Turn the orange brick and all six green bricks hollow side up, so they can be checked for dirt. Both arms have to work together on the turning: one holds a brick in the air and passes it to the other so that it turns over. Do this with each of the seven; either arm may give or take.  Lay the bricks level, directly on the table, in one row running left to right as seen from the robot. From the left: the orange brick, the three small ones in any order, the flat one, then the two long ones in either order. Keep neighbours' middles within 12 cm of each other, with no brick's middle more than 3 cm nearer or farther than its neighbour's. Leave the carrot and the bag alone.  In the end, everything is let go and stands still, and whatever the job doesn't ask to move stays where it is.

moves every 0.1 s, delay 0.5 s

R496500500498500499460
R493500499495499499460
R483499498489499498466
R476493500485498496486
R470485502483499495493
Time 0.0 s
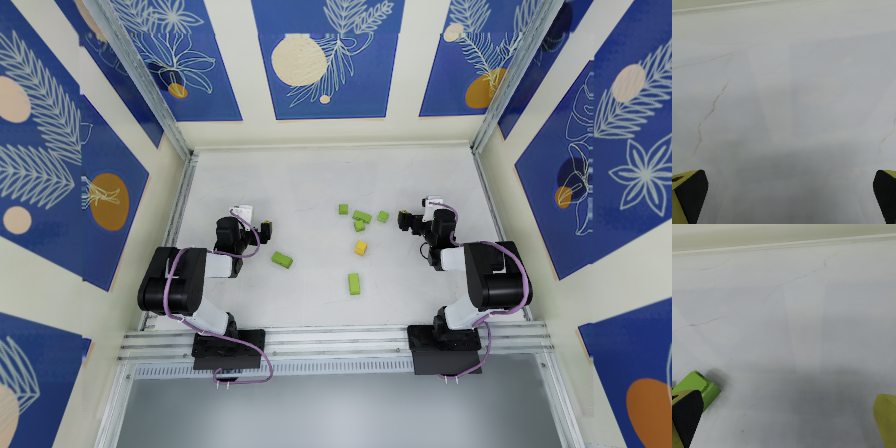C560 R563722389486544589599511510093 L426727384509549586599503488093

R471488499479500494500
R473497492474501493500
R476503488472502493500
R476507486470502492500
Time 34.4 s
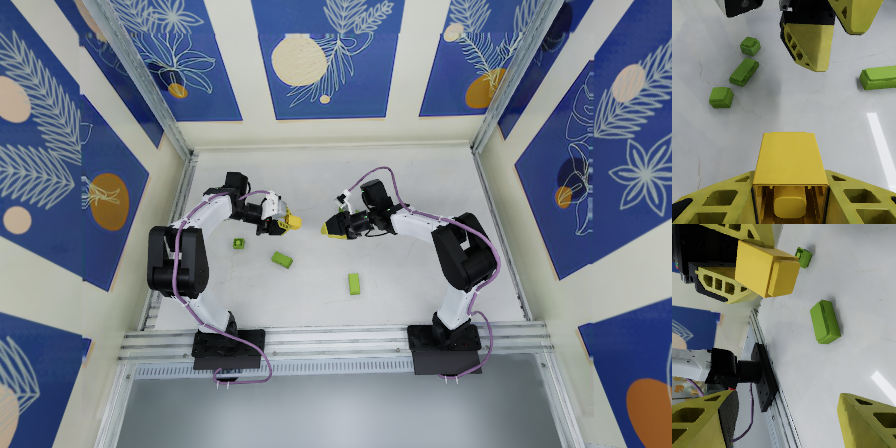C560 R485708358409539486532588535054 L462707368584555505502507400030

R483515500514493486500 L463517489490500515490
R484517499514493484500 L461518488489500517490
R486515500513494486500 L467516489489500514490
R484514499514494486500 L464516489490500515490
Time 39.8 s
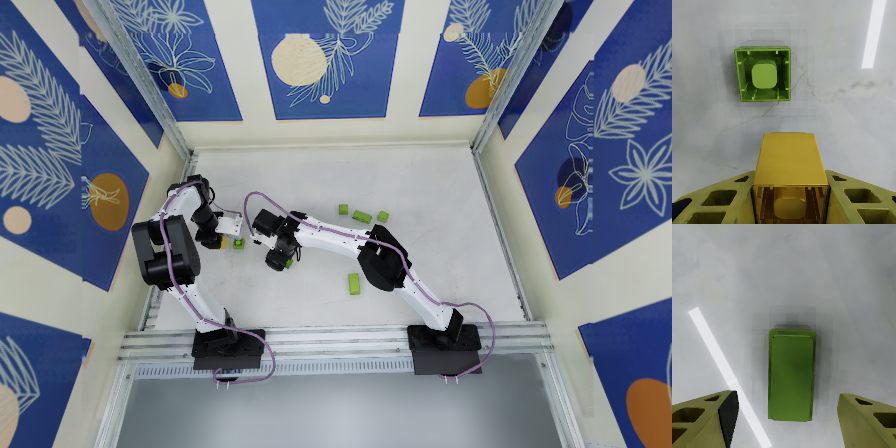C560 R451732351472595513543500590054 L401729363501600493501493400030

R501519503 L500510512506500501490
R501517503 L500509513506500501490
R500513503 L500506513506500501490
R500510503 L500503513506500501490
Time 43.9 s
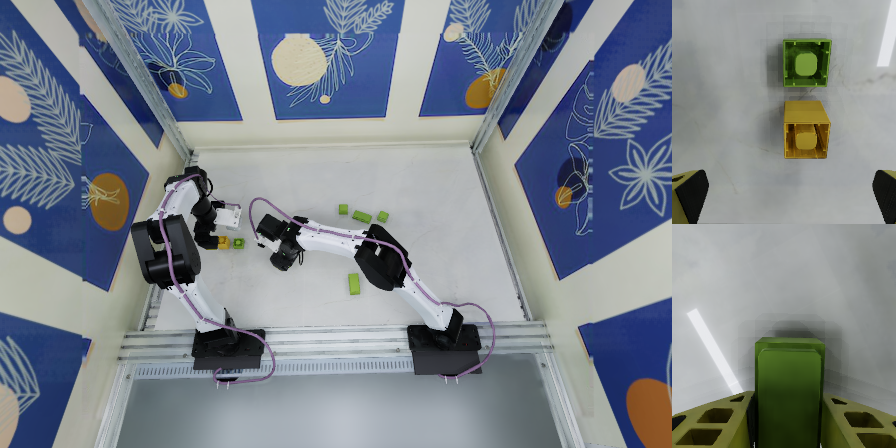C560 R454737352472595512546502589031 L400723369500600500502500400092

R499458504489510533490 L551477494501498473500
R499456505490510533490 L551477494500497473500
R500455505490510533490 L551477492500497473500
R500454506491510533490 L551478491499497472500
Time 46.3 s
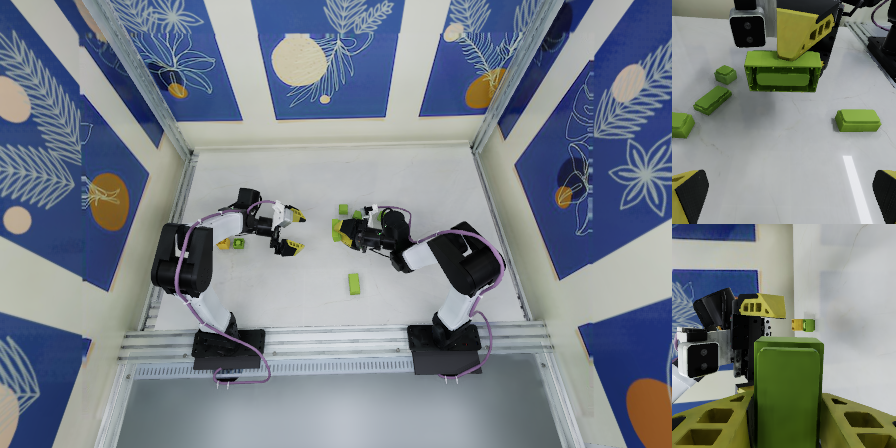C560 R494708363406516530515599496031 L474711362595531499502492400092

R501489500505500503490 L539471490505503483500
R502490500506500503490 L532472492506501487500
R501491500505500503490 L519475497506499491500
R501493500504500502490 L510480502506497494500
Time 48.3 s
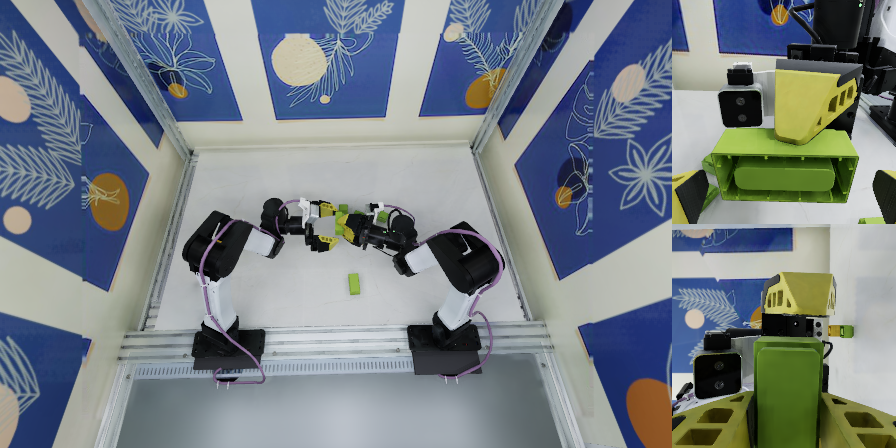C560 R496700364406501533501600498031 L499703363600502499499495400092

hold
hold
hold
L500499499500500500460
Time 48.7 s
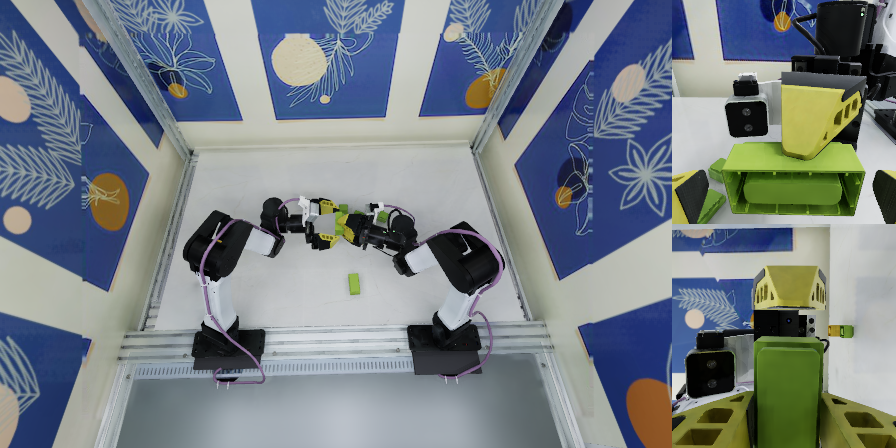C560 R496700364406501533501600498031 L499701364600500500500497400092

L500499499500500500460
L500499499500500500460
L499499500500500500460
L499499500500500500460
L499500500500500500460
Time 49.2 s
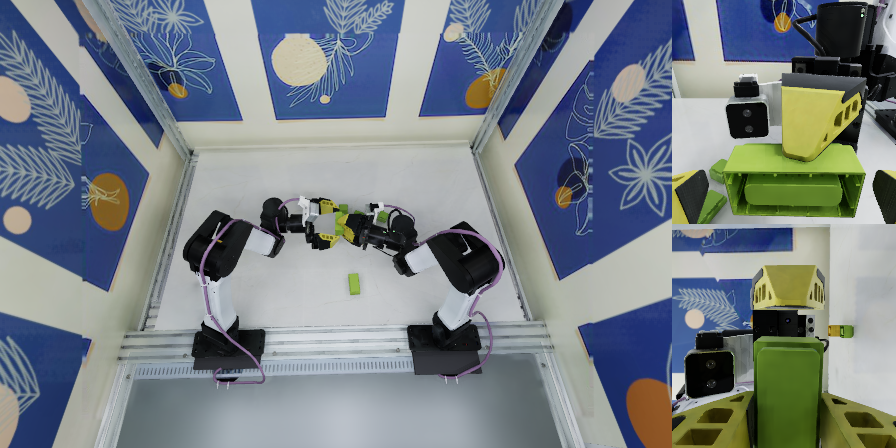C560 R496700364406501533501600498031 L499701364600500500500498400083

hold
hold
hold
hold
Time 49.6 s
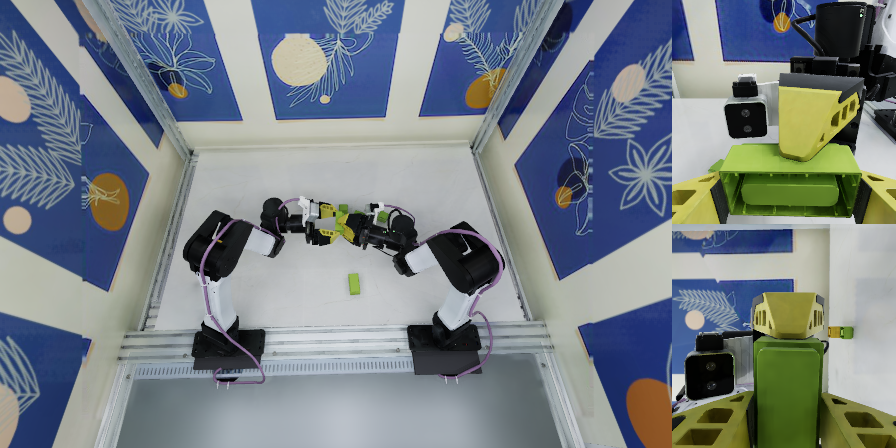C560 R496700364406501534501600498031 L500701364600500499499498400063

R500500500500499500524
R500501500500499500524
R500500500500499500521
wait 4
R502500500 L498500499
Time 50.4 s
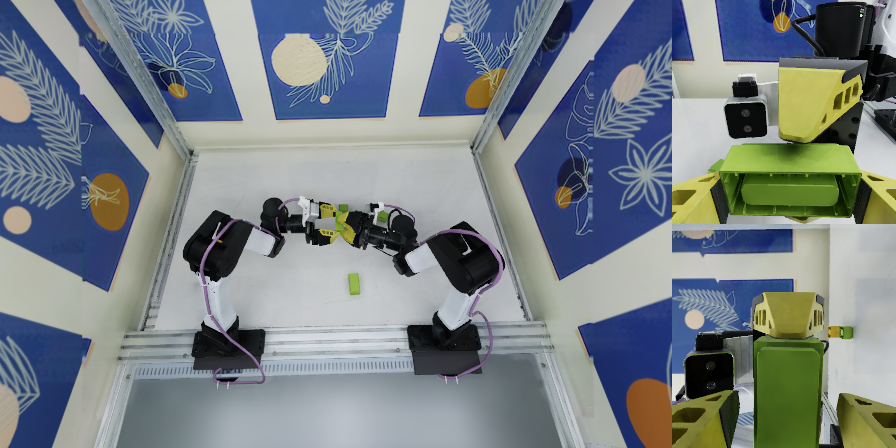C560 R496700364406501534501600498053 L500701364600500499499498400063

R503500499 L496500499
R509502495499500497500 L490502499500500503490
R514504491499499494500 L483504499500500506490
R515506485499497488500 L480509500500500513490
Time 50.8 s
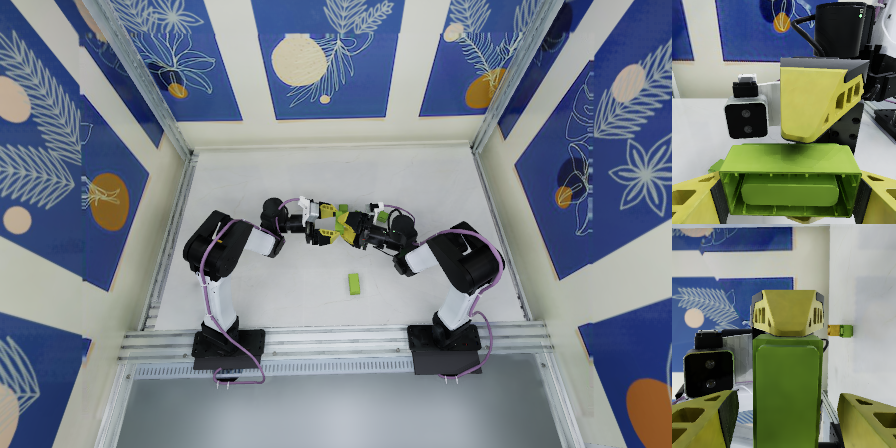C560 R496700364406502533501600498054 L500701364600500499499498400063

R512506482499496483500 L480514498500502518490
R507512479498494478500 L484521495498503523490
R505521478495494474500 L487525495497504526490
R504525480494494472500 L486529494496503529490
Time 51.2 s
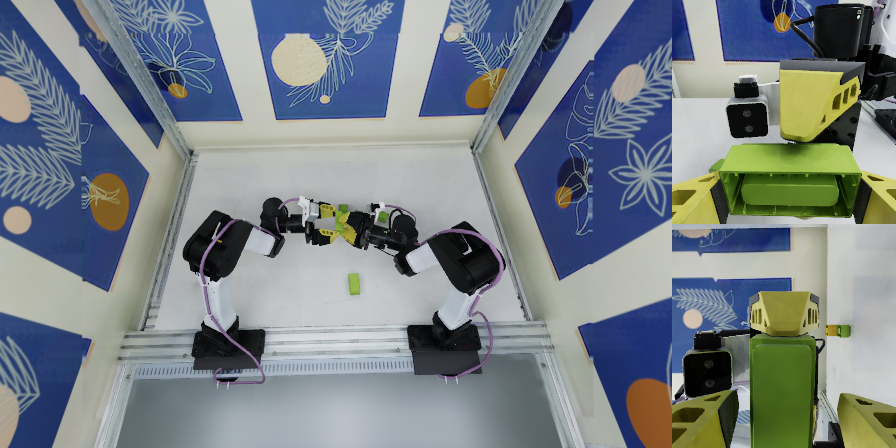C560 R497701364406504533503600497054 L499701364600501500500498400063

R504524480494494471500 L484531493495502530490
R504524479494494470500 L482531491495501531490
R506524479495495470500 L481528489495502531490
R508523480496496470500 L482525489496502531490
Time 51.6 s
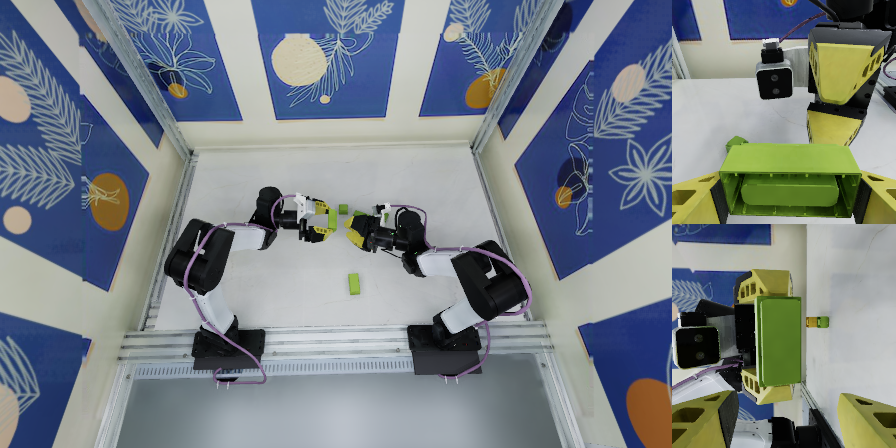C560 R501701359406517531517598498054 L494701366599516502502501400063

R510521480497496470500 L483523489496502530490
R511518481497496470500 L484525487495503530490
R512516482498496470500 L484527487494503530490
R512517482498496469500 L483528488494503530490
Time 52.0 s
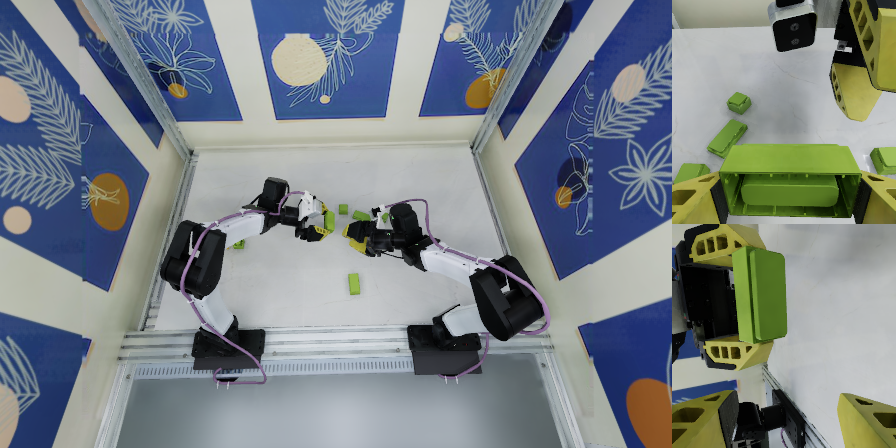C560 R502707354412542522542591495054 L491708368591542503503501400063

R514521481497496468500 L483531489493502531490
R515523481496496467500 L482531488493502531490
R517523482496497467500 L481529489493502531490
R517520483497497468500 L480528489493502531490
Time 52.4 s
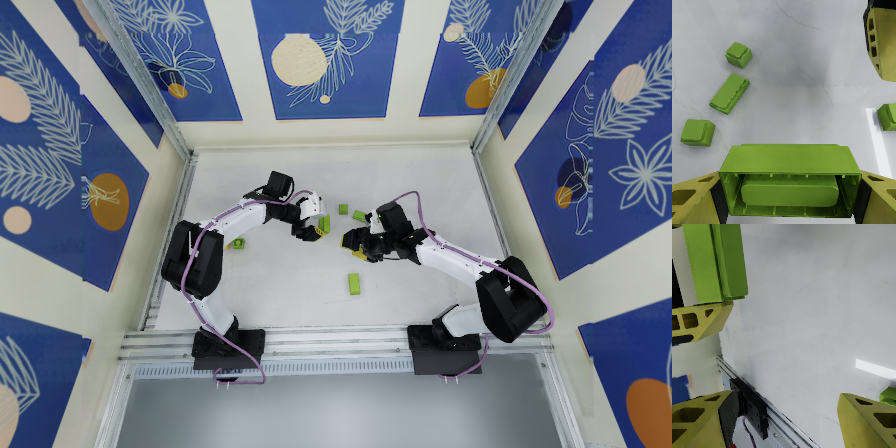C560 R502712348425564514565576495054 L487712369576565505504503400063

R518519483497497468500 L479527489493502532490
R518517483498497469500 L479526489493501531490
R518515485498497471500 L479523488493501529490
R518511488499498475500 L480520487493501525490
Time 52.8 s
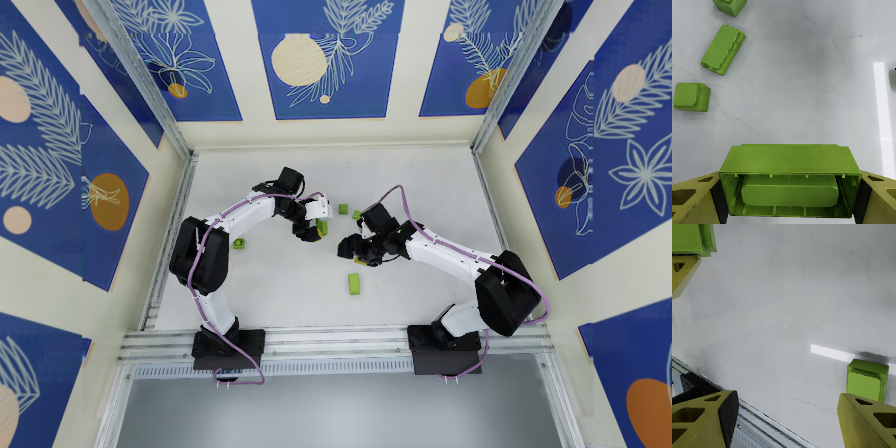C560 R503716342444582508583556499054 L485717370557582505504504400063

R518508490499500478500 L481517487493500521490
R517506491500500480500 L483515487492499519490
R515505491500500481500 L484514487492499518490
R514505492499501481500 L486513488492499517490
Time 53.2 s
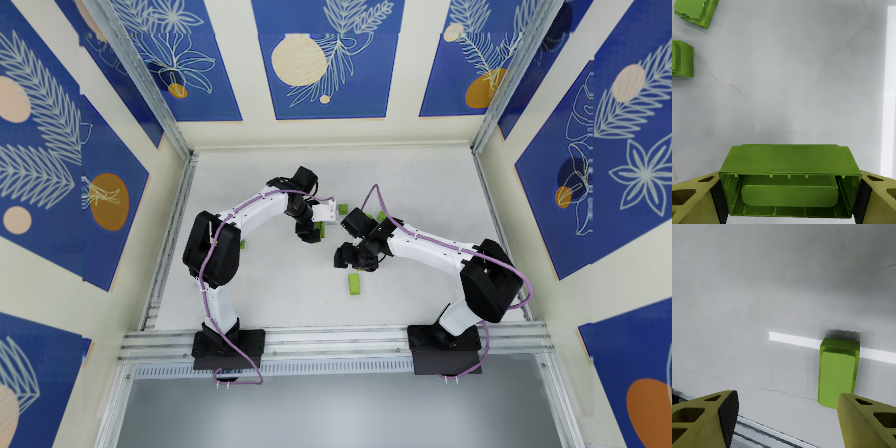C560 R504722337466594502594534503054 L482723371533594505502505400063

R514505493499501482500 L486513486492500516490
R515504493500501483500 L486512486492500516490
R515502494500501486500 L488510485492500513490
R513500496501502489500 L489508485493500510490
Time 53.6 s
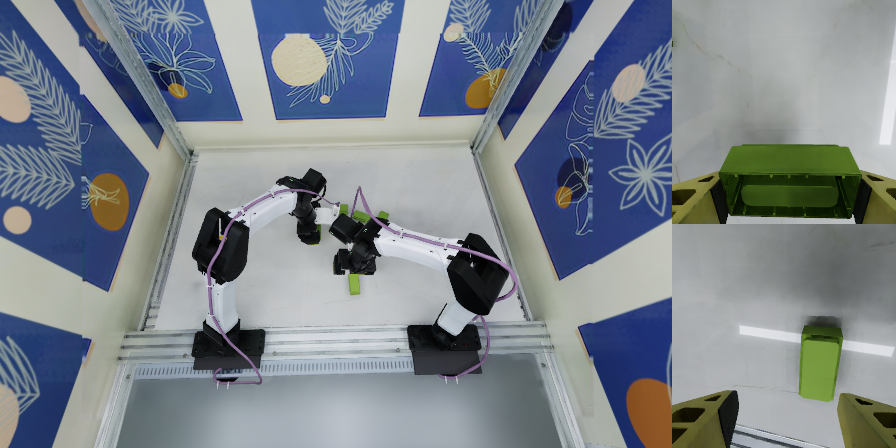C560 R505724334482598500598518507054 L479726371517598505501505400063

R512499498501502491500 L490507485493499508490
R511498498501502492500 L491506486492500507490
R510498498501502492500 L491506485492500506490
R510498498501502493500 L492506485492500506490
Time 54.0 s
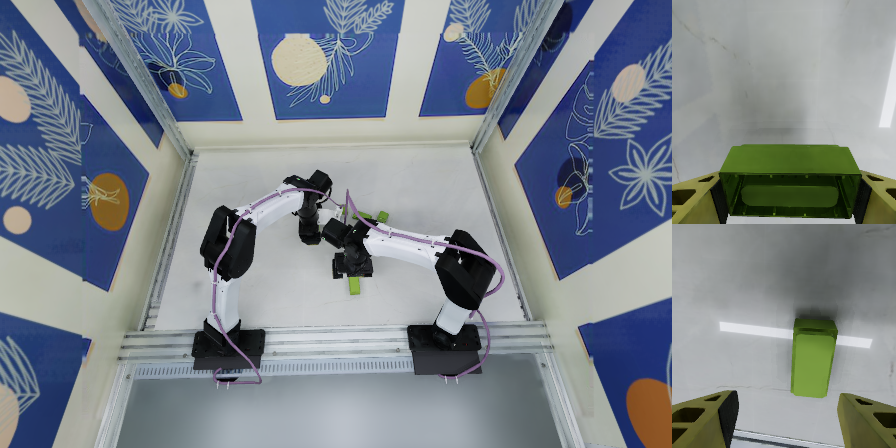C560 R506726332492600498599508509054 L478728372507600505501505400063

R509499498501502494500 L493506486493500505490
R508500498500501495500 L494504489494500504490
R505500499500501497500 L496502492496500503490
L497500496
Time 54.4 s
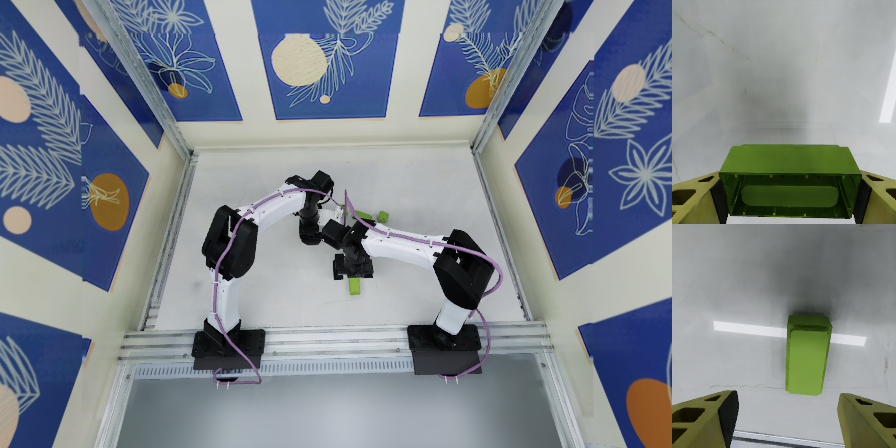C560 R507727332495600498599505509054 L477728371504600505502505400063

L499500498
hold
hold
hold
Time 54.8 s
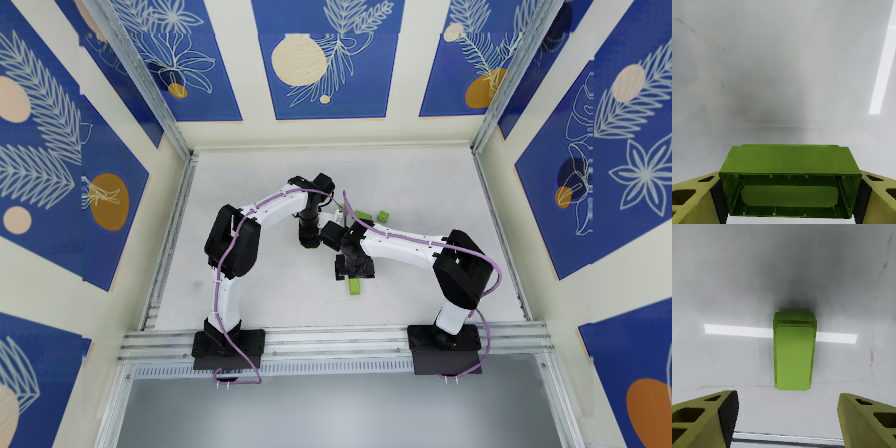C560 R508726332499600499600501508054 L476730369501600500502500400063

hold
R500511498 L500505501
R502521497 L500509501
R502521497 L500509501
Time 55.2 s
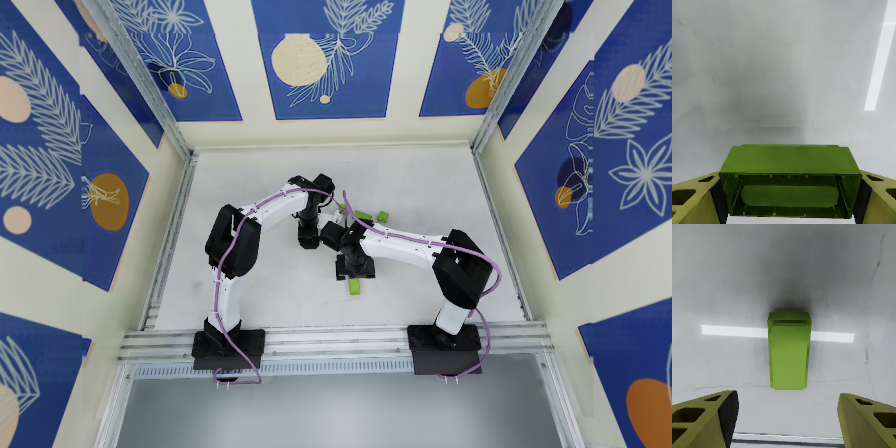C560 R509726332501600499600499507054 L475730368499600498502498400063

R501523498 L500516501
R497520501 L500521502
R497520501 L500525502
R497519501 L501523502
R497517501 L501518504
R497516501 L502514504503500498490
R498516501 L502512504502500498490
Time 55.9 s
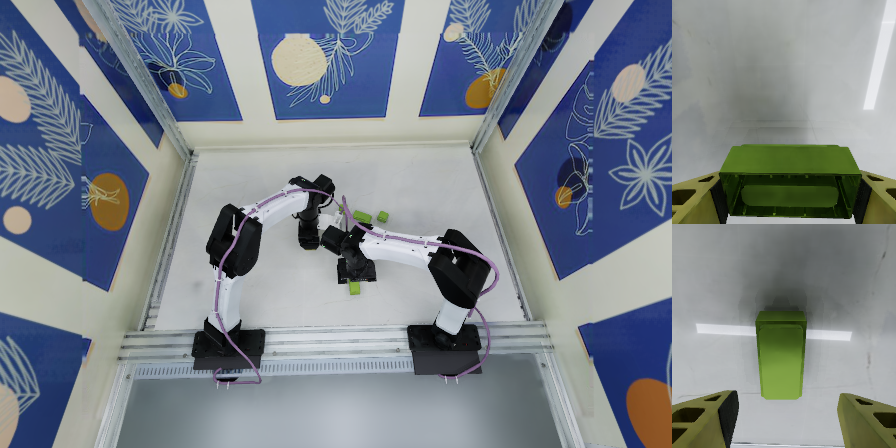C560 R511731330503600498600498507054 L475731367498600497502497400063

R499516500 L501513503
R499516500 L501513503
R499515500 L500512502
R499512500 L500510502
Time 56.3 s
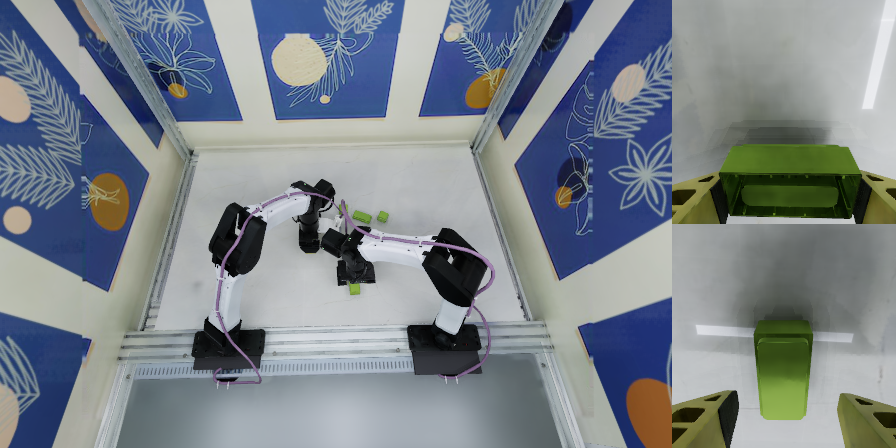C560 R510735331502600498600498507054 L475736367498600497502497400063

R499509500 L500509501
R499507500 L500508502
R500507499 L500508502
R500506499 L499508501
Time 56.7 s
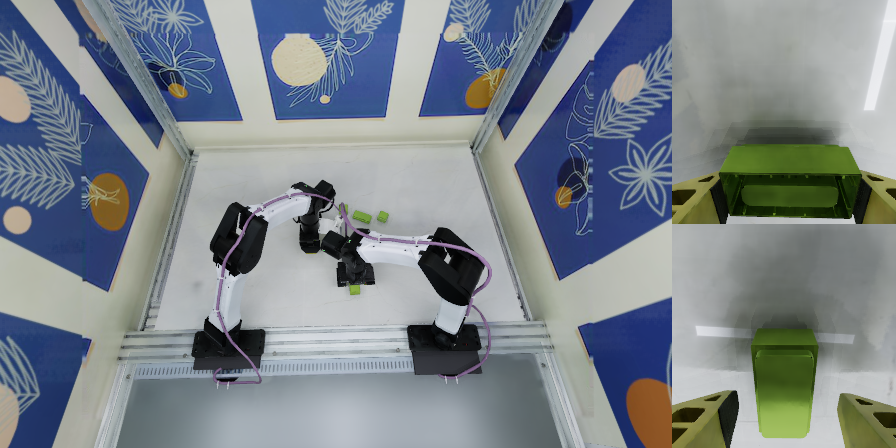C560 R510737331502600498600498507054 L475737367498600497502497400063

R500504500 L499507501
L500504502
L500503502
L499503501
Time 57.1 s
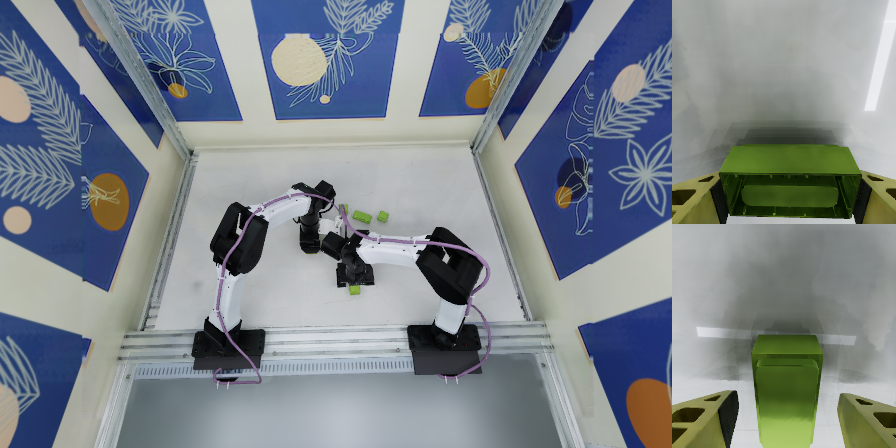C560 R510739331501600499600499507054 L475738368498600497502497400063

L499503500
L500502500
L500503500
L499502500
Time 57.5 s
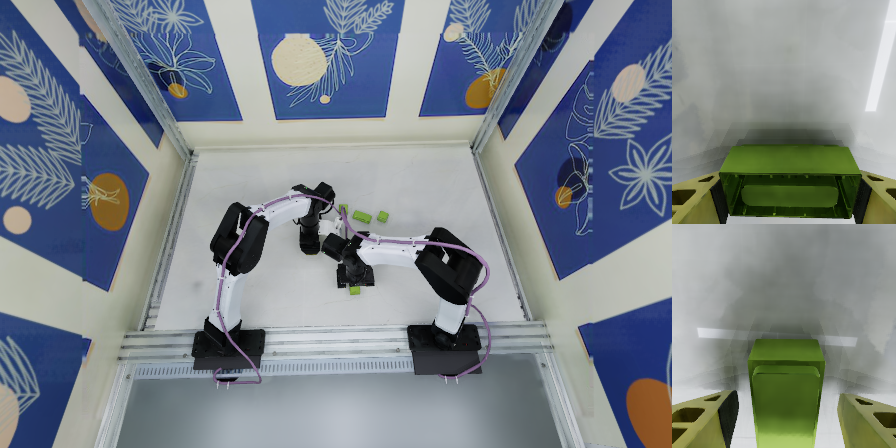C560 R510740331501600499600499507054 L475739367498600497502497400063

L499502500
L500503500
L500502500
L499502500
R500500499500500500460 L499502501501500500531
R500500499500500500460 L499502500501500500531
R500499499500500500465 L500502500501501500526
R500499500500500500470 L500498501
R500499500500500500470 L501496502
R500499500500500500470 L500497501
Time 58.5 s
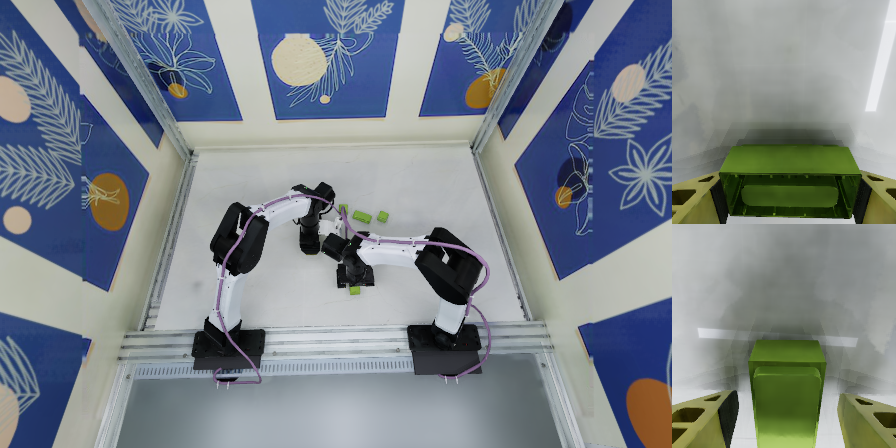C560 R510740331501600499600499507045 L475739367498600497502498400065

L500496501
L500496501
R500498500 L501486501
R500496500 L501476501
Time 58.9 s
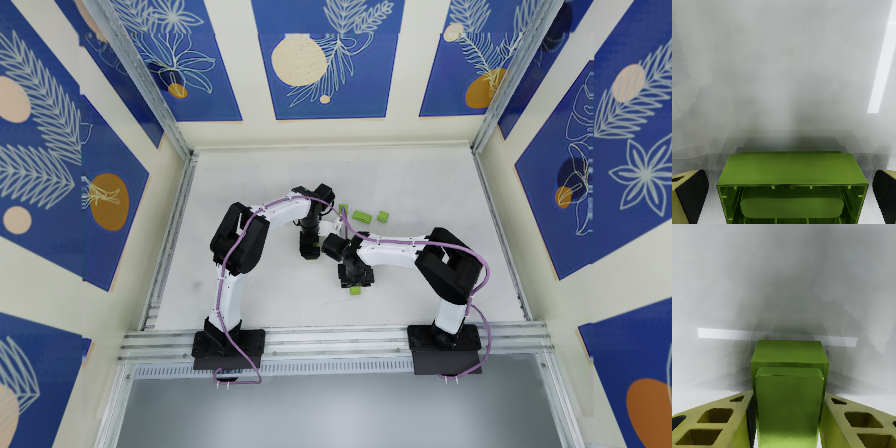C560 R510740331501600499600499507031 L475741367499600498502498400092

R500484500 L501462500500500497500
R500473500500500501490 L500452498499500496500
R498462504500500506490 L500452495499500490500
R493454510500500513490 L502454494499501484500
R490456515501500520490 L503462492498501479500
R490463518500500525490 L505471489497502476500
R487469518500498528490 L509478488497502474500
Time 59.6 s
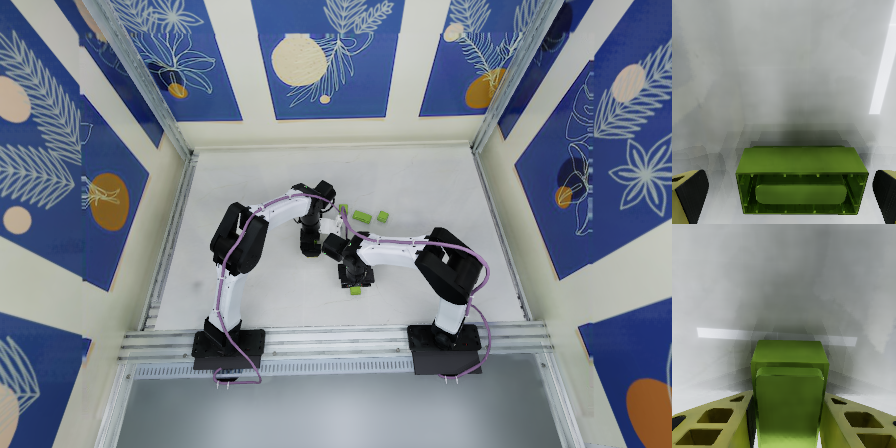C560 R510740331501600499600499507031 L476738369499600499502499400092

R484474518500497530490 L514479493499503471500
R480475518501496532490 L518475497501503469500
R477472520503496534490 L519472500503503468500
R476469522504496535490 L520470500503503467500
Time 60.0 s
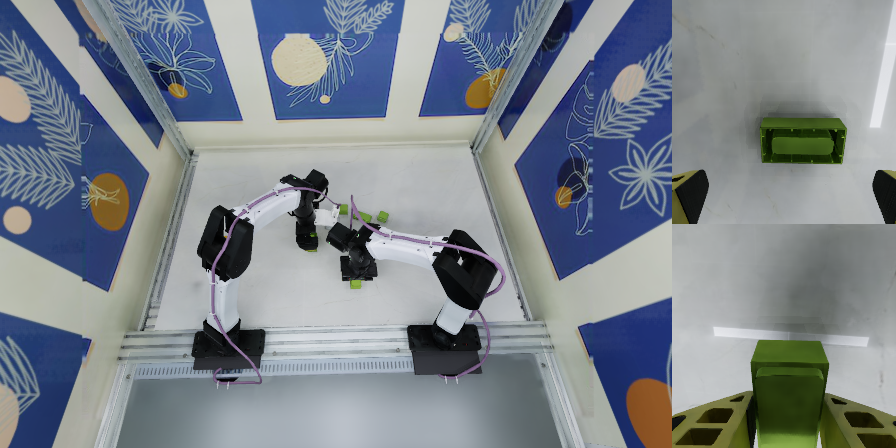C560 R510731333491600499600509504031 L475727369511599501503500400092

R475467523505496536490 L520470499503503467500
R474465524506495537490 L520469500504503467500
R475464523507495537490 L520468500504503467500
R475461523507496537490 L520466500505503466500
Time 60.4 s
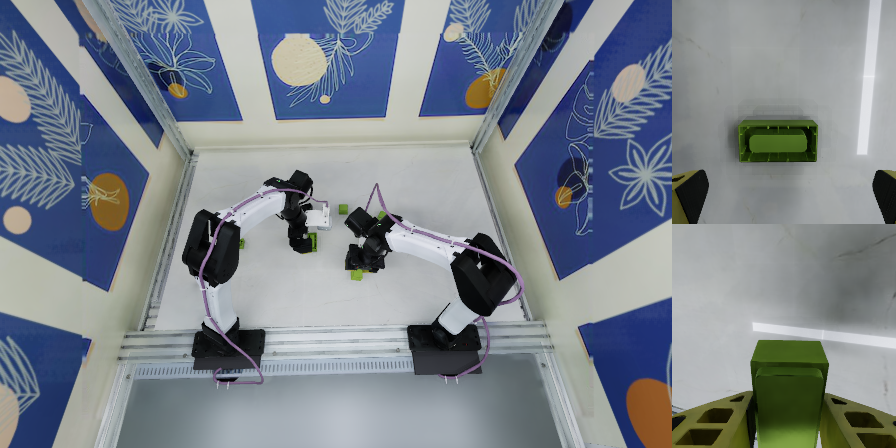C560 R510726338469595495595531499031 L475725366530595496504495400092

R475459524508496538490 L519464500505503466500
R476458524509496538490 L518463500505503466500
R478458524508497538490 L518462501505503466500
R479459524507497537490 L517461500505502466500
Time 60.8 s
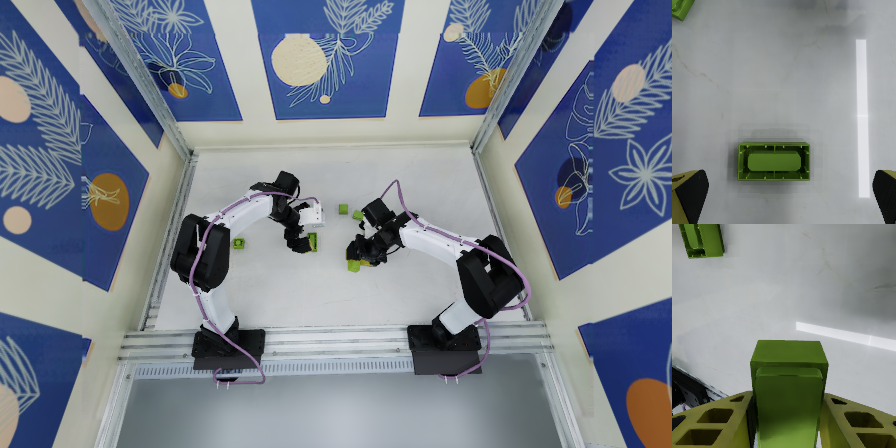C560 R507723344445583494583555495031 L477722365552585496504493400092

R480460525507497537490 L516460500505502466500
R481460524507497537490 L515458500505502465500
R483458524507497537490 L514456501505502465500
R485455523509497536490 L512456500505502466500
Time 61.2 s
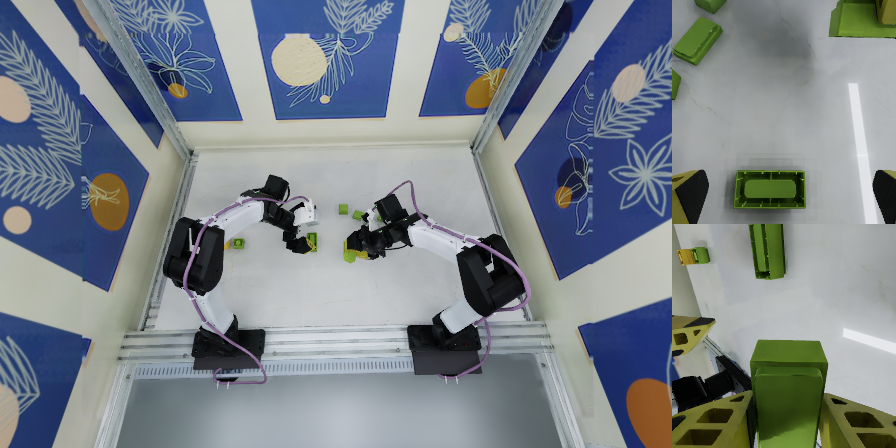C560 R504718349426567496567574494031 L479719364569572497503493400092

R487453522510497535490 L511454500506503466500
R491454517512497530490 L510452500507503466500
R494456513512497525490 L509452500508504467500
R497461507512497519490 L510457499508505471500
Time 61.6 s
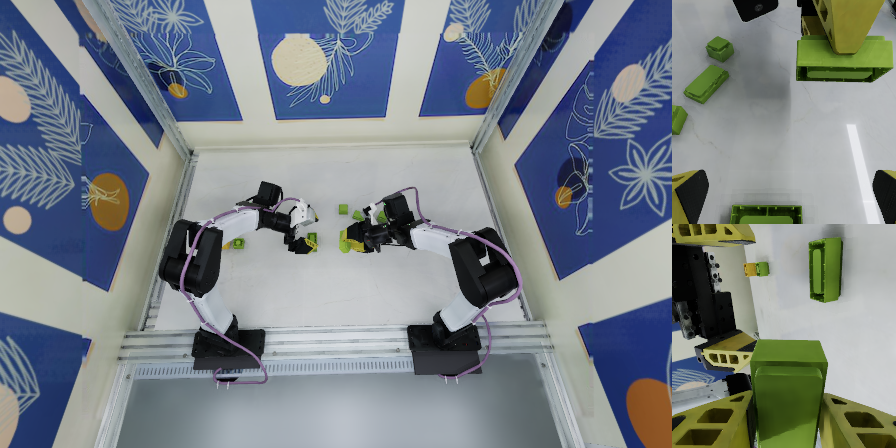C560 R500713356408539499539592491031 L483716364587550498502493400092

R500466501512497513490 L511464497506505475500
R501473499512497509490 L515470494506505481500
R502481498510497506490 L519473491506505486500
R502486498509498505490 L522475490507505490500
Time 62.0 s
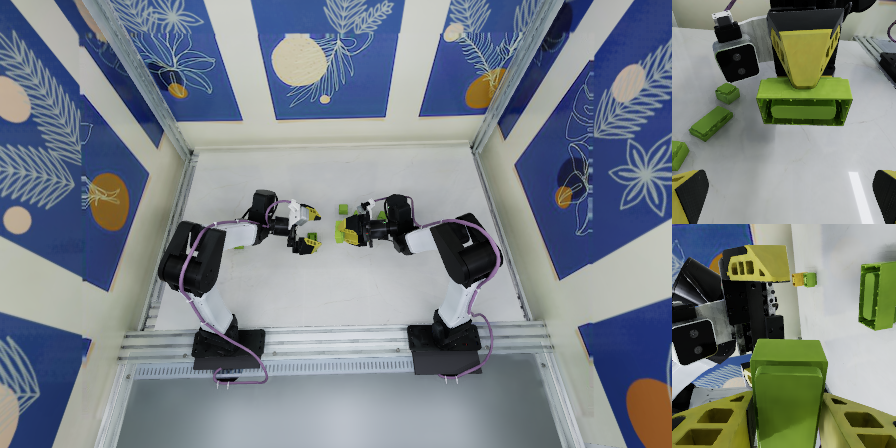C560 R496709362401515501515598487031 L486711364597526502504492400092

R502488499508498504490 L520481492506504494500
R501491499508499503490 L515487497504502496500
R501493499506499502490 L512490501503500497500
R500496500504500501490 L512491504504499497500
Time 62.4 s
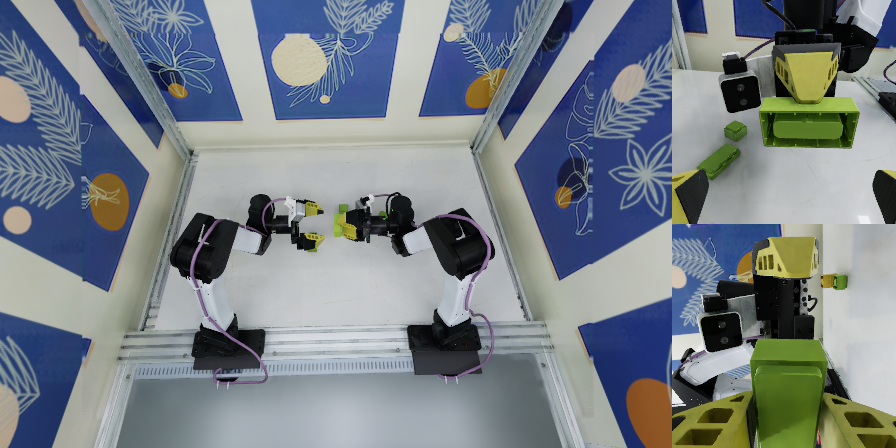C560 R495704364400505501505599490031 L488706367600508504505492400092

R500498500 L512491504504499497500
L512491504504499497500
L512490504504499497500
L511490504504499498500
